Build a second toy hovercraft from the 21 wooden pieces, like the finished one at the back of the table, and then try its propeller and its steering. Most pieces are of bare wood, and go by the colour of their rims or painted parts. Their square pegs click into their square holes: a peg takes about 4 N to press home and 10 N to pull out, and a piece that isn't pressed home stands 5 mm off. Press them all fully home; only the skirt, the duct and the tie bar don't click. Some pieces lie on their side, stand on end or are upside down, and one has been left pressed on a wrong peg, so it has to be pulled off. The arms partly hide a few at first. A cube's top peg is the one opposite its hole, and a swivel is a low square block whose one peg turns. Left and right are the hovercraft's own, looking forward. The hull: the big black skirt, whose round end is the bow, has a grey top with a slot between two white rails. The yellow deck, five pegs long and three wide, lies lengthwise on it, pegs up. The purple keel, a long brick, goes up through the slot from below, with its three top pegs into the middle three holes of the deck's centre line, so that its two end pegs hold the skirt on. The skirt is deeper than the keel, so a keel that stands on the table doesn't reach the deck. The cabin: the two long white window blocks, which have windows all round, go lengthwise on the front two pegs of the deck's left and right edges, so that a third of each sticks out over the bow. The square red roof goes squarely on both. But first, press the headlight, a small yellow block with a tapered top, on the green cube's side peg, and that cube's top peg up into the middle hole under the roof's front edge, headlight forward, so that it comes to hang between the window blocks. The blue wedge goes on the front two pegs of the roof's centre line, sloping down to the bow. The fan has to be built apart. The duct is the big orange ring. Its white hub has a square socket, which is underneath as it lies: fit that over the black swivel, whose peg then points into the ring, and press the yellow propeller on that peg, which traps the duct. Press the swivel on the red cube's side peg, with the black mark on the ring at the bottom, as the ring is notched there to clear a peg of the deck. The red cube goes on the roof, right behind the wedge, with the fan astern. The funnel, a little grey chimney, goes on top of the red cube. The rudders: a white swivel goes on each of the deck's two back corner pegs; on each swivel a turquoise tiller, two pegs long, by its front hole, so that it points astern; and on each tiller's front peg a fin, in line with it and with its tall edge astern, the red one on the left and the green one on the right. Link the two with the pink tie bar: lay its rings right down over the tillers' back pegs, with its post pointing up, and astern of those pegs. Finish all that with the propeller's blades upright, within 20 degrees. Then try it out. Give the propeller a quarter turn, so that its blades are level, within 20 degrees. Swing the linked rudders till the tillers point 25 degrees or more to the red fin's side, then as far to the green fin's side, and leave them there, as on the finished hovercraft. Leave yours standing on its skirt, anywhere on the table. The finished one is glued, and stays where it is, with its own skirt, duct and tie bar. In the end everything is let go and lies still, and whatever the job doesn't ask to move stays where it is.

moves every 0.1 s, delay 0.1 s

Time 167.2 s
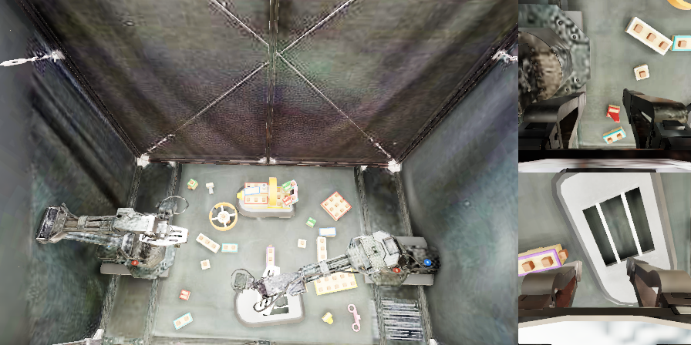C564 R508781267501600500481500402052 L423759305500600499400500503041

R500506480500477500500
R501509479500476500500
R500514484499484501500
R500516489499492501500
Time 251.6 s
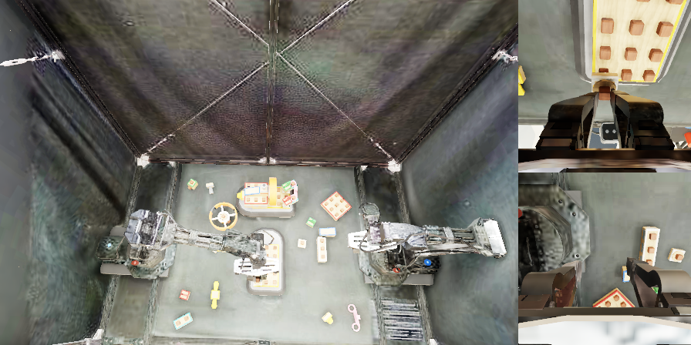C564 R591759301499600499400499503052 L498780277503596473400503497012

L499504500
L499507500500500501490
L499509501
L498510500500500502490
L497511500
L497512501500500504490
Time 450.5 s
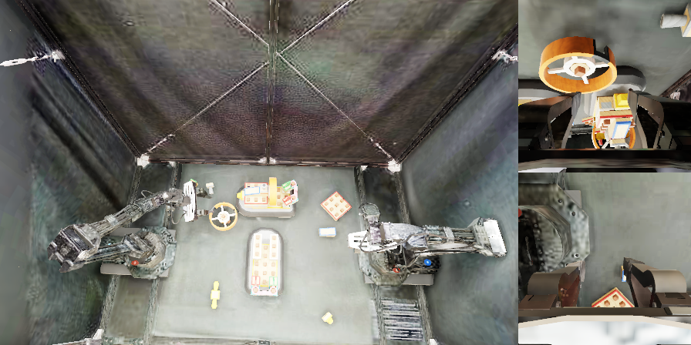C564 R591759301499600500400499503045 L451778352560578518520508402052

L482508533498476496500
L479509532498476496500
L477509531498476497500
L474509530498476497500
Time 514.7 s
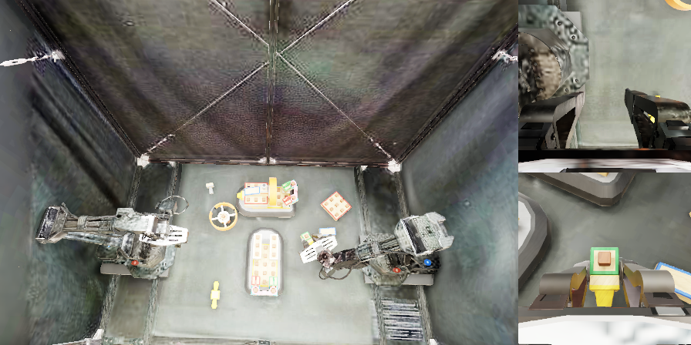C564 R547796320471577557589500546030 L423759305501600500400501503045

R499512500
R499511500
R500511500
R500511500
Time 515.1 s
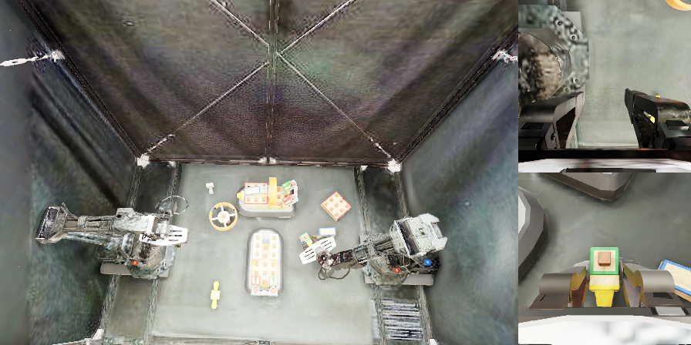C564 R547799319471577557589500546030 L423759305501600500400501503045

R500509500
R500506500
R500503500
R500502500
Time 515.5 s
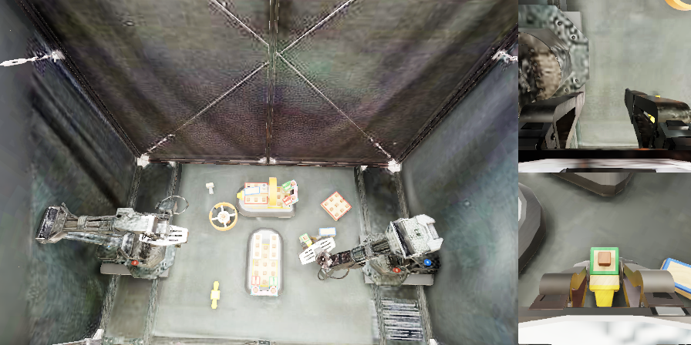C564 R547801319471577557589500546031 L423759305501600500400501503045

R500502500
R500502500
R500502499
hold
hold
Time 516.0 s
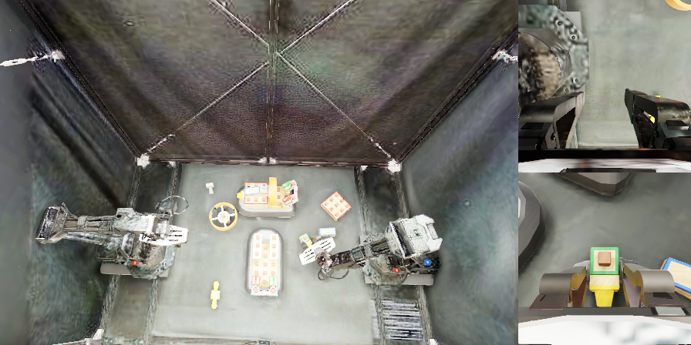C564 R547801319471577557589499546030 L423759305501600500400501503045

R500500500500500500516
R500500500499500500516
R500499500500500500514
hold
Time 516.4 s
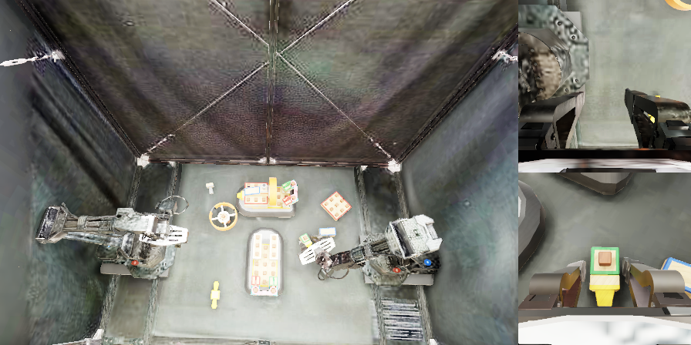C564 R547802319471577556588499547045 L423759305501600500400501503045

hold
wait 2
R502481495500500501508
R505462490500500501508
R511461501498507500505
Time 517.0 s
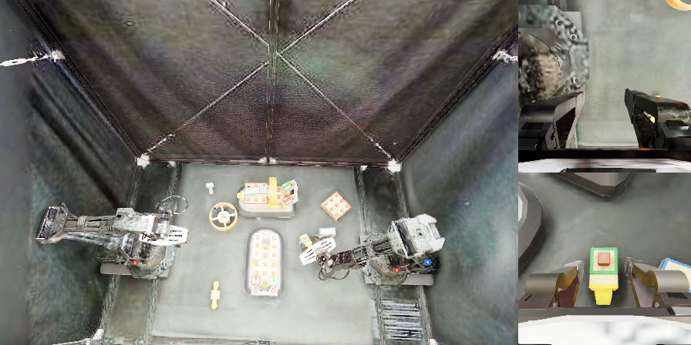C564 R548796318471577557588499547052 L423759305501600500400501503045

R515471515495514499500
R517484526493521498500
R519493531492524498500
R520498530492524499500
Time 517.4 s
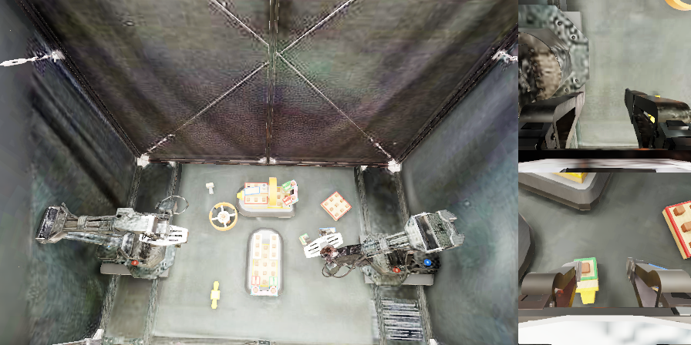C564 R555790325485582556595497530052 L423759305501600500400501503045

R520500528492523500500
R519499526491522500500
R519499524491522500500
R519499522491522502500
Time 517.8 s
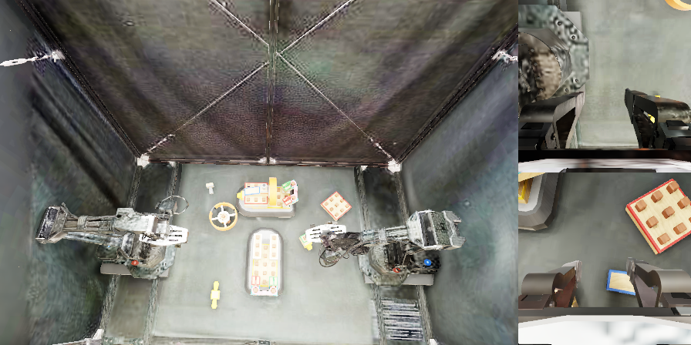C564 R563791334502587549600495505052 L423759305501600500400501503045

R519499521491522502500
R518499520491522503500
R518499519491522503500
R518498517490523504500
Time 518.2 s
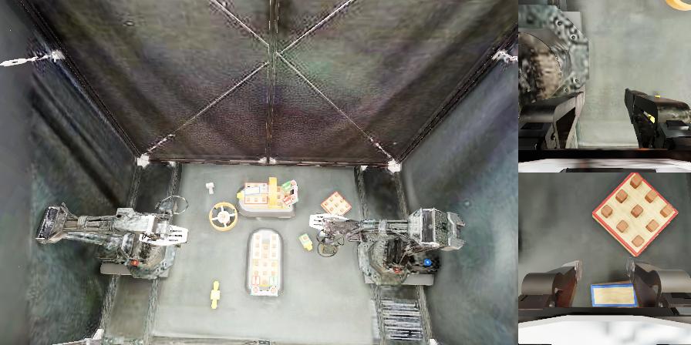C564 R571792340513592537598495480052 L423759305501600500400501503045

R517497516491522505500
R516496516491522506500
R514495516491522507500
R513495515491522508500
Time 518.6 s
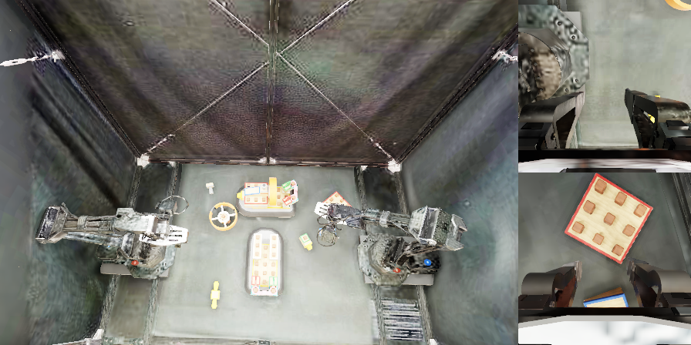C564 R578792345517596522590494456052 L423759305501600500400501503045

R513494516492522509500
R512494516493521510500
R511494516493521510500
R510493517494521511500
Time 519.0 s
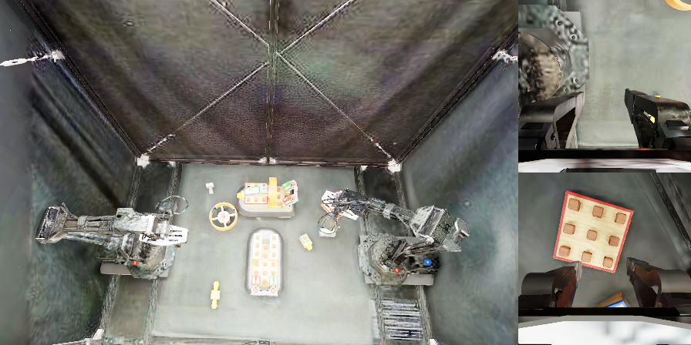C564 R584791349512599507577496437052 L423759305501600500400501503045

R510493518494521512500
R506500514497515509500
R501505511499509506500
R497508507500504503500
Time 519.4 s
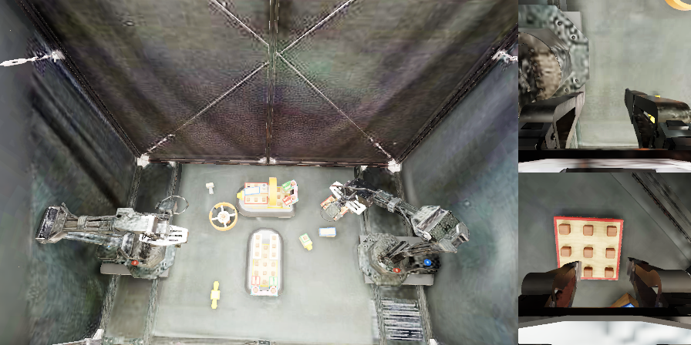C564 R587791353503600500565498424052 L423759305501600500400501503045

R500510505500503502500
R501510503500503501500
R502510503499503501500
R502510502499503501500
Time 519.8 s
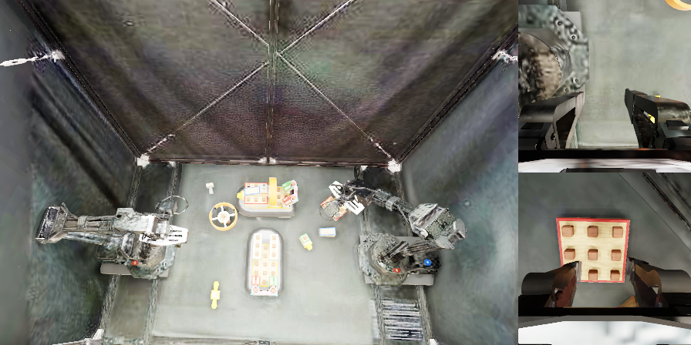C564 R586794354502600500564499423052 L423759305501600500400501503045

R502509503499503501500
R502507502
R501504502
R501502501
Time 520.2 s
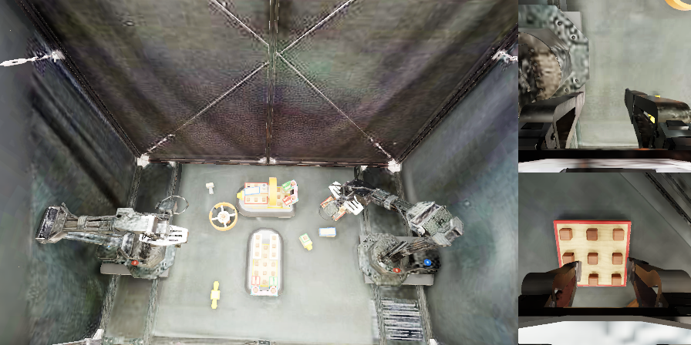C564 R586796354501600500563499422052 L423759305501600500400501503045

R501502501
R501501502
R501502501
hold
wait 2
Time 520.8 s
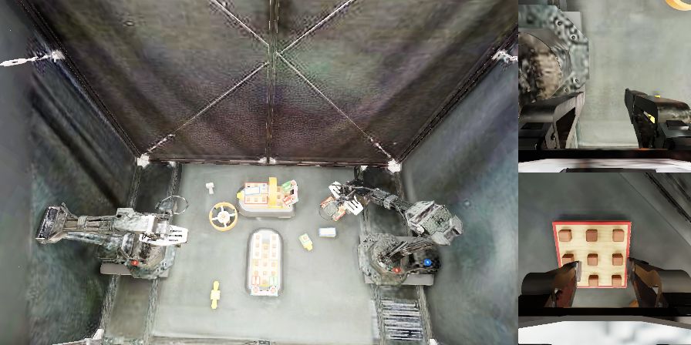C564 R587797355501600499562499421052 L423759305501600500400501503045

hold
R500502500
R500504500
R500507500
R500508500
R500508500
R500508500
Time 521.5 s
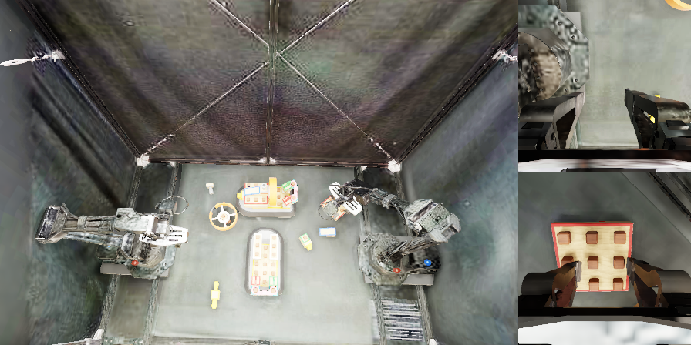C564 R587799355501600499562499421052 L423759305501600500400501503045

R500508499
R500508499
R501506499
R500503500
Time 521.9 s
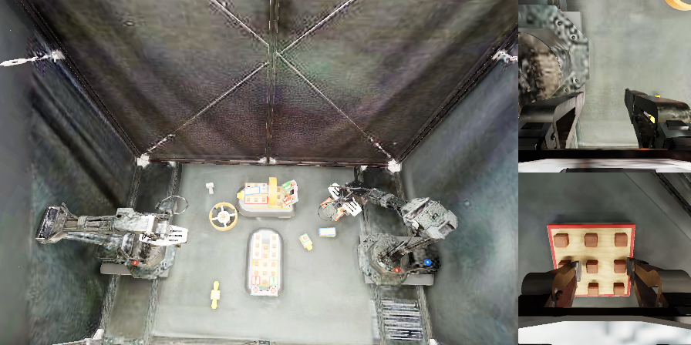C564 R587802355501600499562499421052 L423759305501600500400501503045

hold
hold
R500499499
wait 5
R500499500500500501460
R500499500501500501460
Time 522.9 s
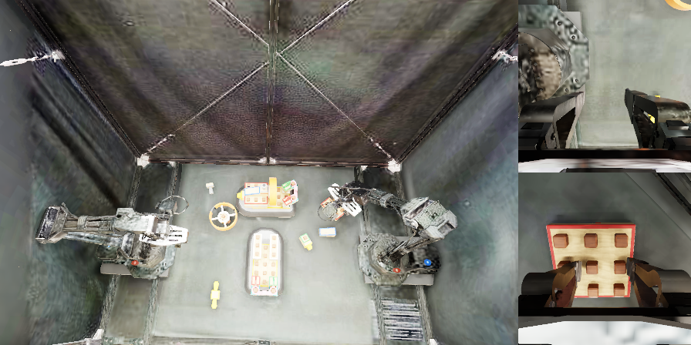C564 R587802355501600499562499421045 L423759305501600500400501503045

R500499500500500500460
R500499501500500500460
R500499501500500500460
R499499502
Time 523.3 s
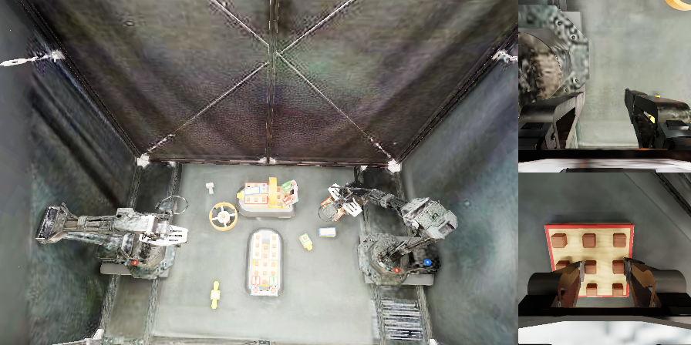C564 R587802354500600499562499421045 L423759305501600500400501503045

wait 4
R495483500
R489467499
R476469495501502500490
R465478491501503501490
R458487487501503501490
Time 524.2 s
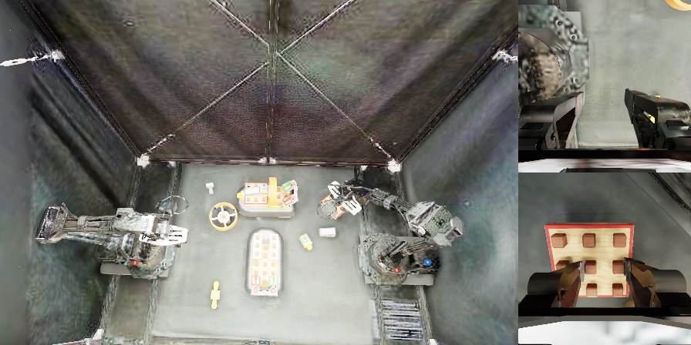C564 R581793353501600499559499419045 L423759305501600500400501503045

R470491491
R470493489500502501490
R468494485500503500490
R461493481500503500490
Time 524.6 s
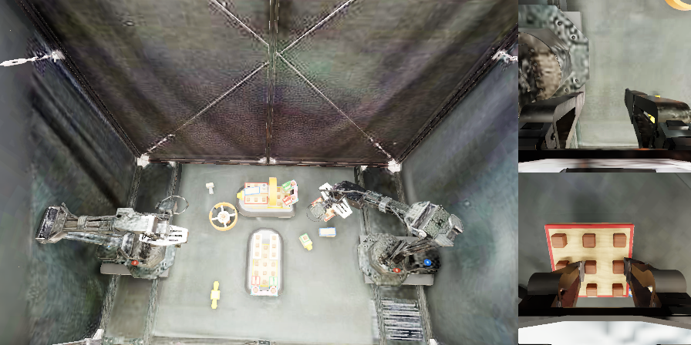C564 R571790348500600500555500416045 L423759305501600500400501503045

R471495485
R473494484500502501490
R471494481500504501490
R463492475501503501490
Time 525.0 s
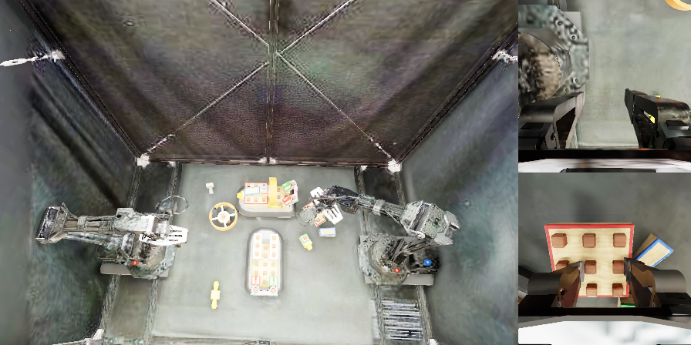C564 R562788342500600500551500414045 L423759305501600500400501503045

R472494480
R475494479500501501490
R476494479500503501490
R475495476
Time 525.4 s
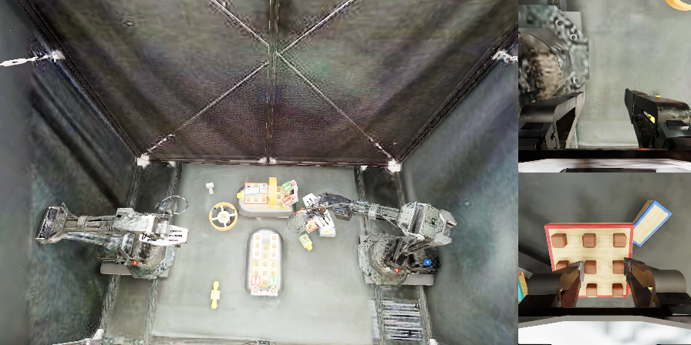C564 R554786335499600500548500412045 L423759305501600500400501503045

R477495478500501501490
R483496486
R488502490
R490506491
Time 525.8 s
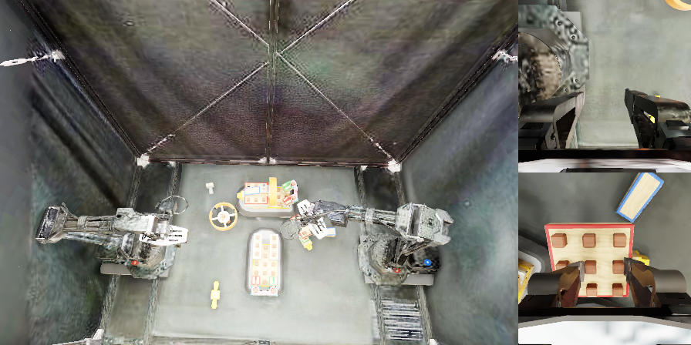C564 R549785329499600500547500412045 L423759305501600500400501503045

R490508491500501501490
R491507492
R493507493
R493507493
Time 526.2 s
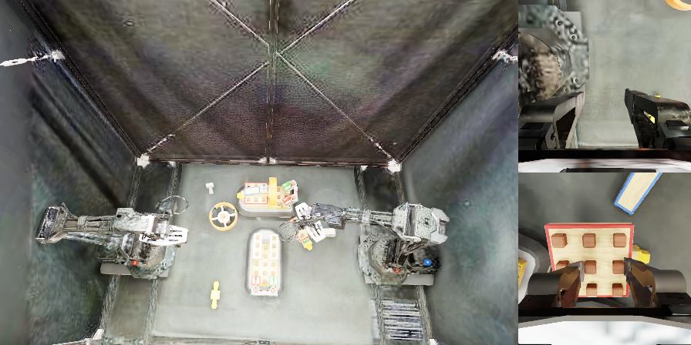C564 R547787327499600500546501411045 L423759305501600500400501503045

R494507492
R495504493
R496502494
R497502495
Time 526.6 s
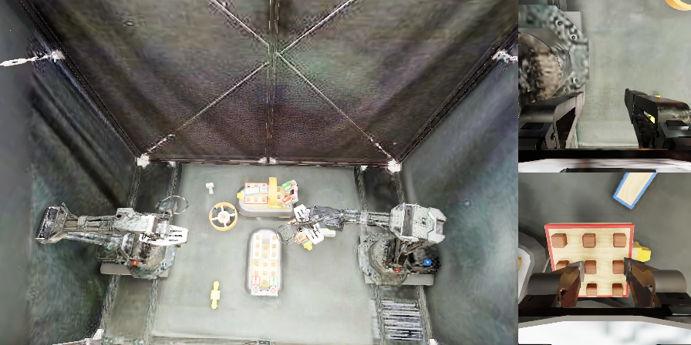C564 R546789326499600500546501411045 L423759305501600500400501503045

R497501495
R497501495
R498501496
R498501497
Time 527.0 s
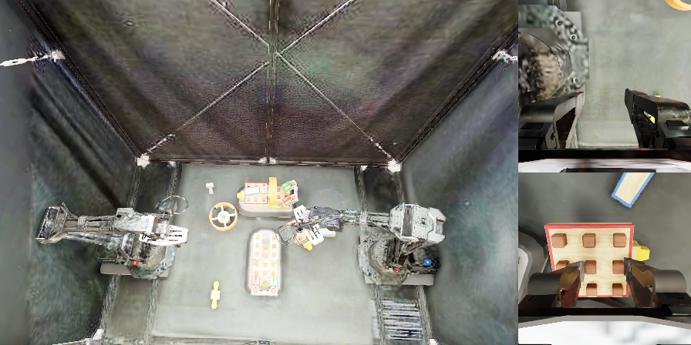C564 R545789325498600500546501411045 L423759305501600500400501503045

R498501497
R498501497
R499501497
R499501498
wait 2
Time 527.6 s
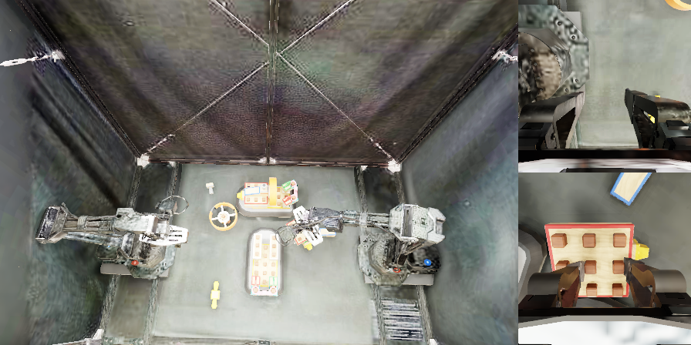C564 R545789324498600500546501411045 L423759305501600500400501503045

hold
hold
hold
R498501499
R498501499
R498501500
hold
hold
R498498500
R498498500
R499499500
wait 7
R501501501
R501503500500500499490
R501504500
R502505500499500498490
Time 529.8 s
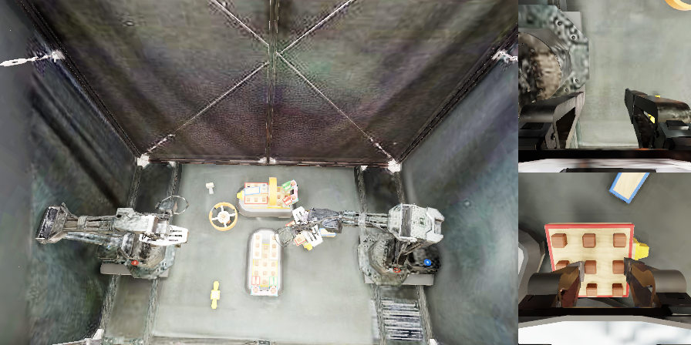C564 R545790324499600500546500411045 L423759305501600500400501503045

R501505500
R502505500500500498490
R501504500
R501503500
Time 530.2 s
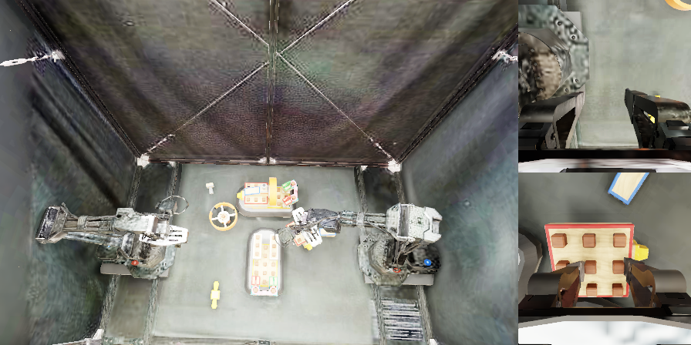C564 R545791324501600499546499411045 L423759305501600500400501503045

R501502500
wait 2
R501502499
R501503500
R501503499499500499490
R502503499
R502502499
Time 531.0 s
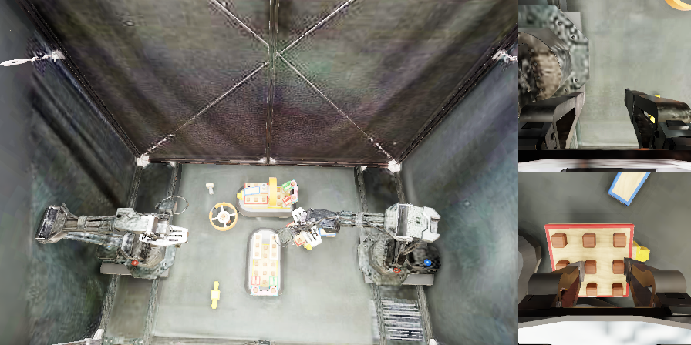C564 R545792324501600499545498411045 L423759305501600500400501503045

hold
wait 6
R502501501
hold
hold
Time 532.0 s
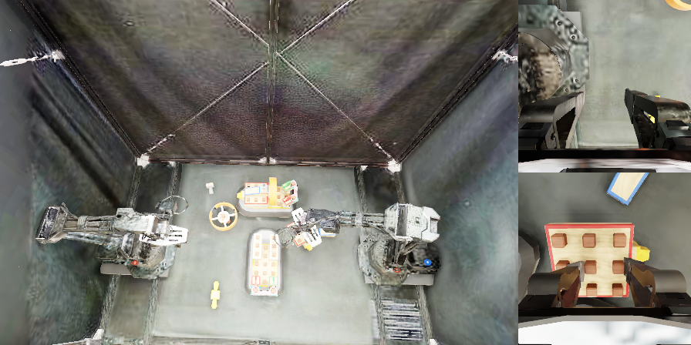C564 R545792324501600499546498411045 L423759305501600500400501503045

R501501500
R500501500
R500503500
R499506500
R501507500
R502507500500500499490
R503507499
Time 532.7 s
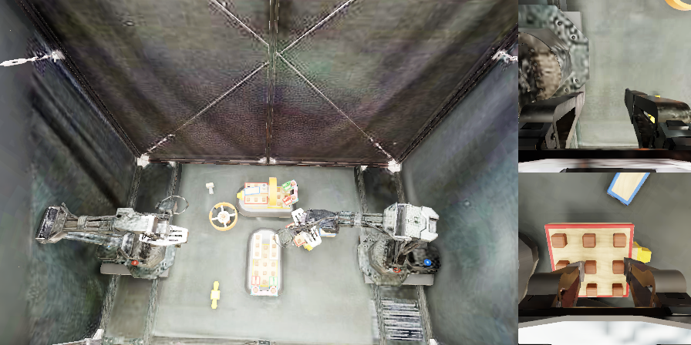C564 R545794324502600499546498411045 L423759305501600500400501503045

R503507498499500498490
R503507499
R503506499
R501503500500500499490
R499500500500500500490
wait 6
R499481500
R498461500
R495439502
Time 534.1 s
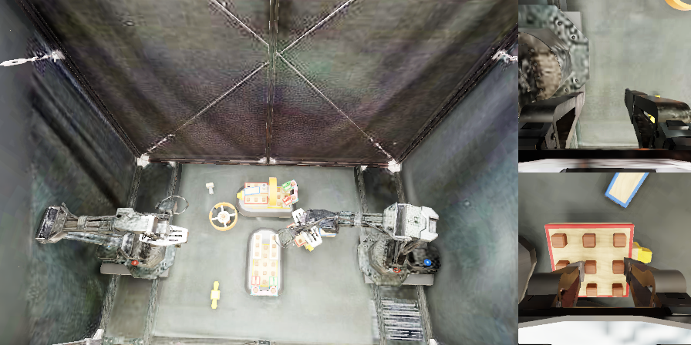C564 R547790323505600498546496411045 L423759305501600500400501503045

R491429503502501503490
R490435502502509503490
R490443500502517503490
R489461500502521502490
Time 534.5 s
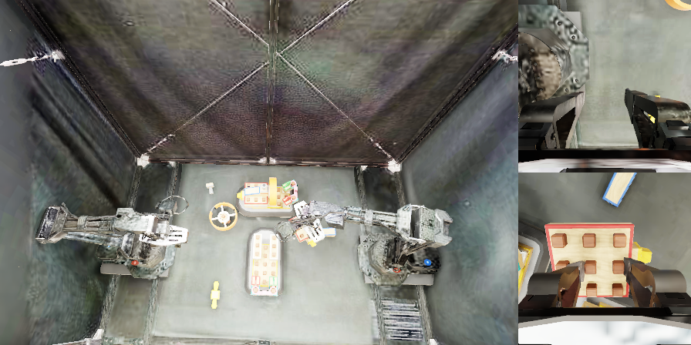C564 R545771324504600498536496407045 L423759305501600500400501503045

R488474499502521502490
R486485498502521503490
R486491498501521502490
R485493498501522502490
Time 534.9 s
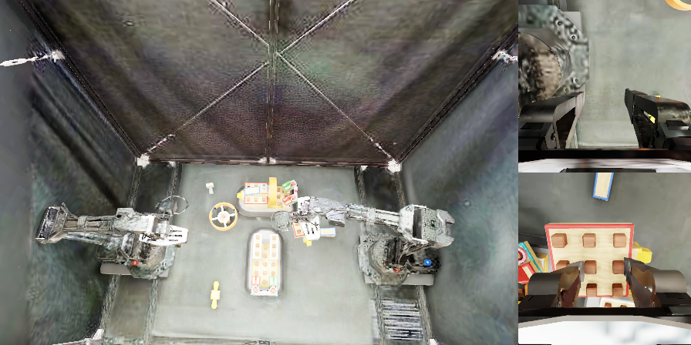C564 R543765324503600498509498400045 L423759305501600500400501503045

R485493498501522502490
R485494498502522502490
R484494497501522502490
R484493497501521502490
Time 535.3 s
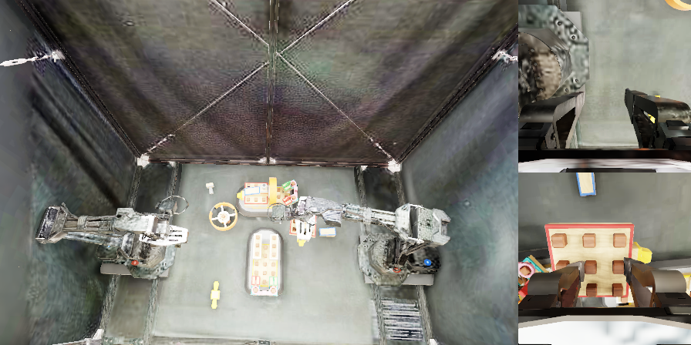C564 R540765323503600498479499402045 L423759305501600500400501503045

R485494498501521501490
R485494497502521501490
R484494497502522502490
R484494497501521502490
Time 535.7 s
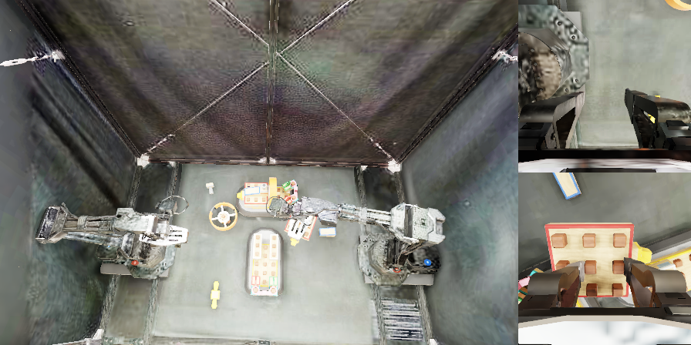C564 R537765322503600498453500412045 L423759305501600500400501503045

R485494498501521502490
R485493498502522502490
R485493497502522502490
R485493497502521502490
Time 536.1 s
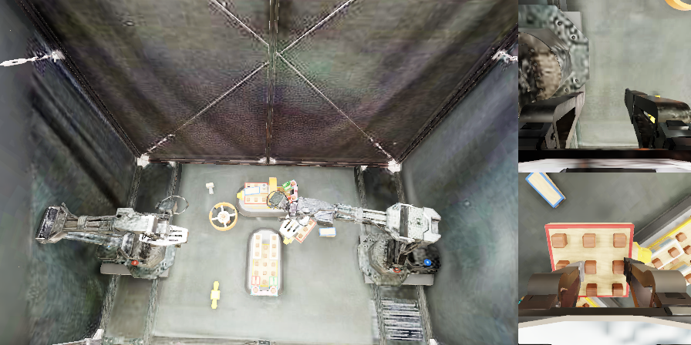C564 R534764322502600498430500429045 L423759305501600500400501503045

R485493498502521502490
R485494497501522502490
R485494498502521502490
R485493498502521502490
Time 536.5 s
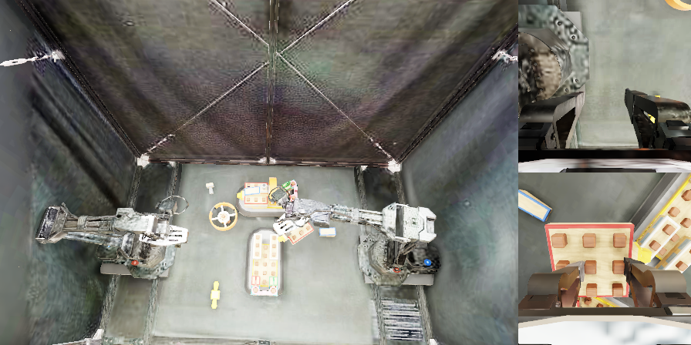C564 R530764321502600498412501452045 L423759305501600500400501503045

R485493497502521502490
R485492497501522502490
R485493497501522502490
R485493497502522502490
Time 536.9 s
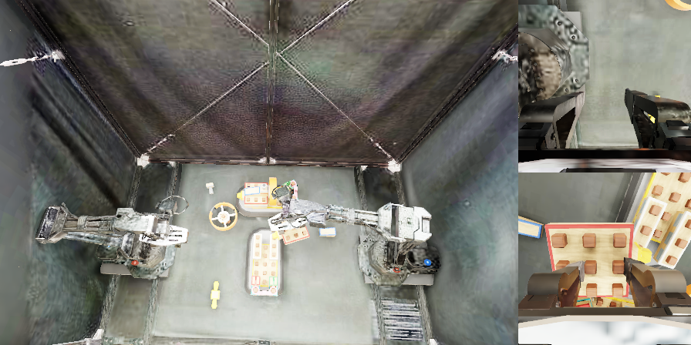C564 R527764321502600498402501479045 L423759305501600500400501503045

R485493497502521502490
R486494496502521502490
R486494496502521502490
R486493497502521502490
